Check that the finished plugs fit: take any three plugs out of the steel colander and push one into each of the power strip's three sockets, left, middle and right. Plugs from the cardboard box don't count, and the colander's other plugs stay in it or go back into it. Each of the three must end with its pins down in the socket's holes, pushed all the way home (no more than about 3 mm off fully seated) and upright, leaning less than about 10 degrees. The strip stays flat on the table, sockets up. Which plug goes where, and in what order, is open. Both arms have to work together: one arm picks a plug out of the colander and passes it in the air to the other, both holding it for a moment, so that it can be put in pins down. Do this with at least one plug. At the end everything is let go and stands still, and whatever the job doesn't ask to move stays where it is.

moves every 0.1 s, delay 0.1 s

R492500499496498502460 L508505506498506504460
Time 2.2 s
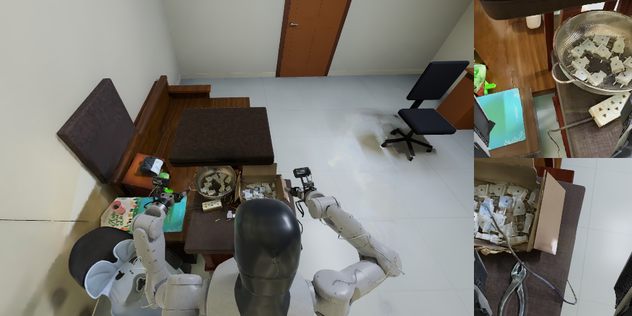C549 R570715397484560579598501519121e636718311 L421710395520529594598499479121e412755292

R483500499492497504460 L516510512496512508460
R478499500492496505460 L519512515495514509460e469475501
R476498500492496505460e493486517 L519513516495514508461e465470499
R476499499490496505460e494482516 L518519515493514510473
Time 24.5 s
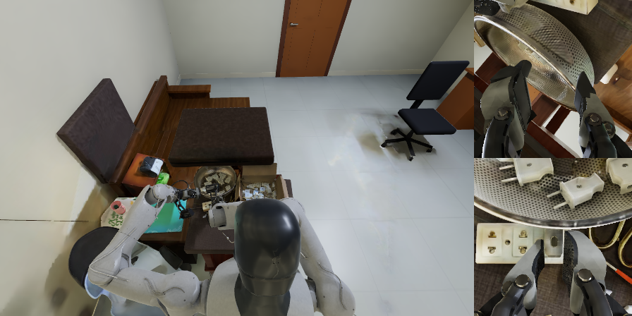C549 R468755399483569571597499524024e542669335 L442741400557571540421561505037e383700298

hold
hold
hold
R501493496
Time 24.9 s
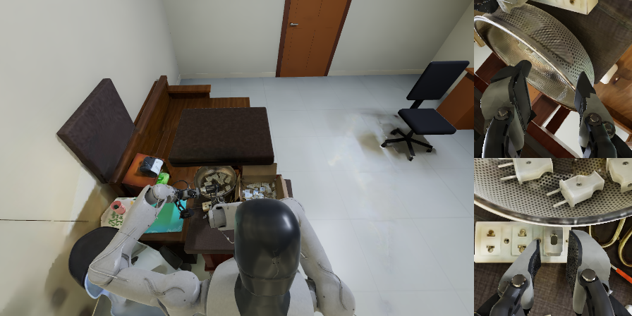C549 R468756399483569571597499524024e542668335 L442741400557571540421561505037e383700298

R502487492
R502478491
R502473492
R501474493505495503508 L506493503498498500511
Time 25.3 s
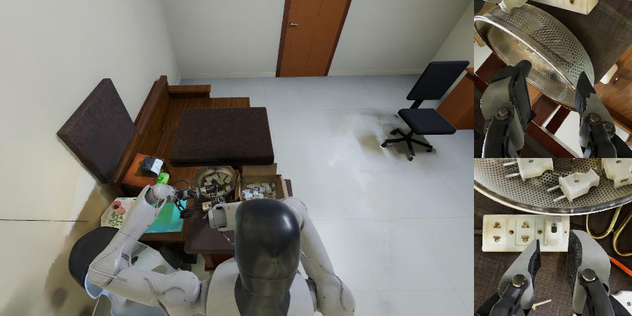C549 R469749395483569570597499524024e545664334 L442741400557571540421561505037e384700299

R500479494509490506508 L513486505496497500511
R503484492510489506505 L517482508496497499507
R505485492511490506500 L516483510495496498500
R508489489513490505500 L518487516493495498500
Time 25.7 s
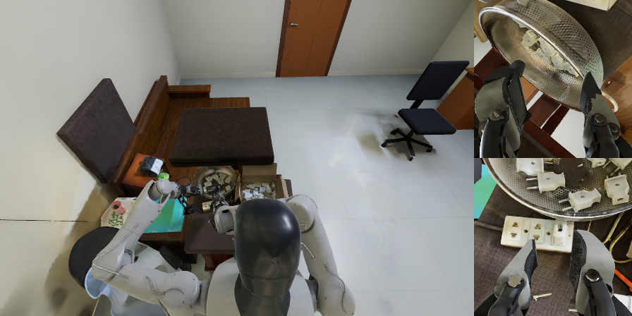C549 R468741393466556576592504538031e552659333 L447736402556574538422562495047e386700305

R511493487514491503500 L520490521492494498500
R511498485511494502500 L524498522492494499500
R509499485509496501500 L527506521492494500500
R508500486508497501500 L526508518493495500500
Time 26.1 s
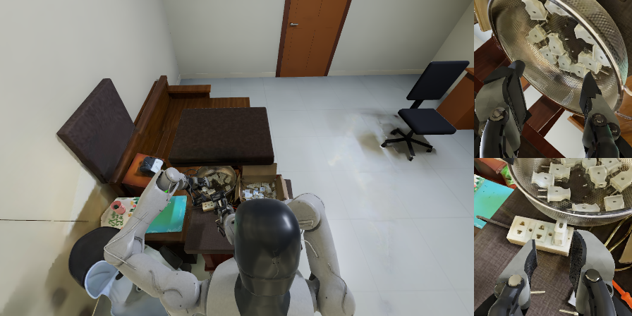C549 R472738387456539581588500547031e557658334 L456735411554577534424562479047e392700317

R507499486507496502500e507506507 L526511515493495501500
R506498485506496502500e508506507 L527515513492495501500
R506498487505497502500 L528516511493497501500
R505498487506497502500 L522516509491496501500
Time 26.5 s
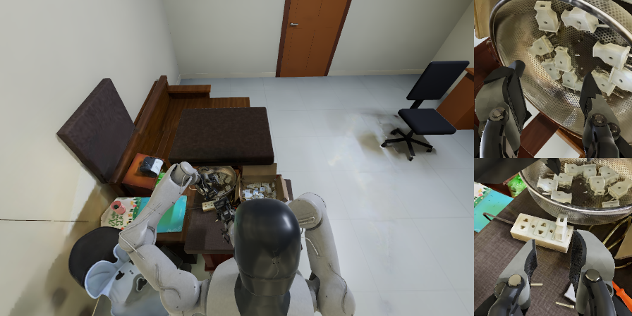C549 R474736382451530582586498552031e558659335 L467740417551581529426558467047e401701328

R505499488506497502500 L517516507490496501500
R505500489504497502500 L514514506492497501500
R504501492503497501500 L509510505494497501500
R504500495503498500500 L507509504495498501500e511491509
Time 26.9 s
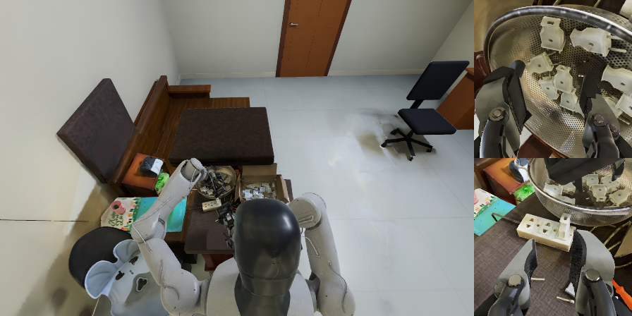C549 R476735378447522582583497555031e558660336 L473745419549585521427553457047e408701334

R504500496503499500500 L505508504495498500500e510490508
R503500495503499501500e503505504 L503508504495498501500
R502501495e503505504 L503507503496498501500
R502501496501499500500 L503506502497499501500
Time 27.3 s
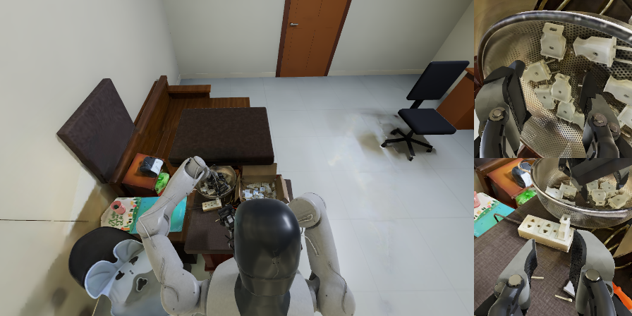C549 R477735376446519582583495556031e559661337 L475748421548586517428550451047e412699338

R502499497502499500500 L503506501497499501500
R503500497502499500500 L503506502497498501500
R503501497502499500500 L503505502497499500500e508491505
R502501498 L501503501e504491503
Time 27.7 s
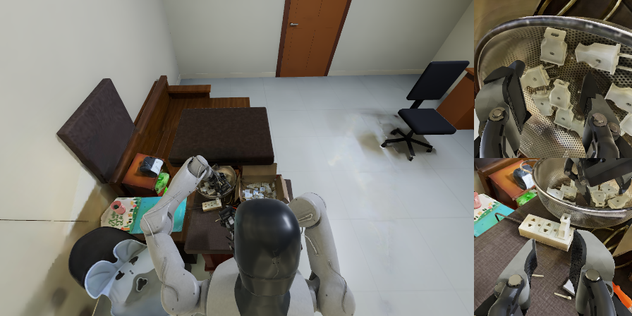C549 R478734375445516582582494557031e559661337 L477750421549586513429548448047e415698339

L496502502
L498502501
hold
hold
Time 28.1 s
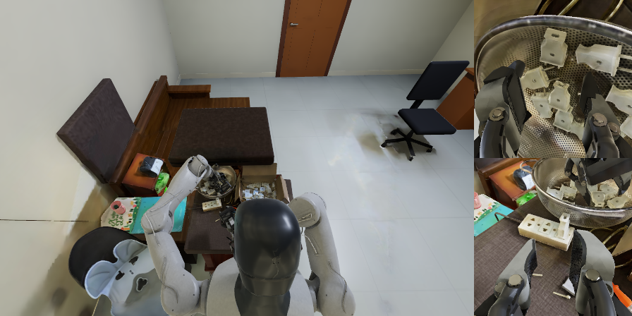C549 R478735375444516582582494557031e559662337 L477750421548587513429547448047e416697340

hold
L501503500500500501493
L502505501500500501493
L503506501500501501495
L502507501
L502507501
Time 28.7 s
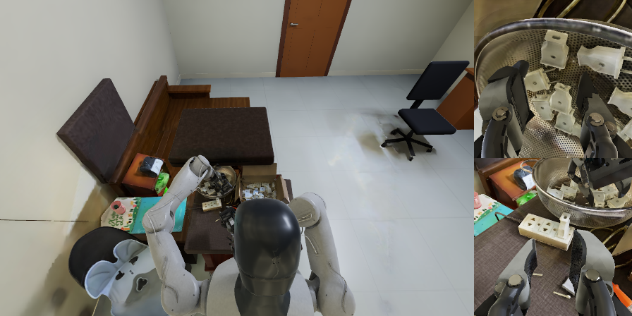C549 R478735375444516582582494557031e559662337 L478752422547587513428547448041e417697340

L502507501e502495501
L502508501e502494501
L501506501501501501500
L502505501
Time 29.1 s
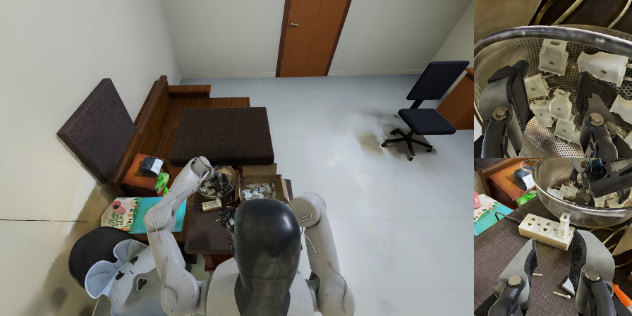C549 R478735375444516582582494557031e559662337 L479754423547587514428547449041e418696341

L503506501
L504507501500501501500
L503507501e504496502
L503507500e503495501
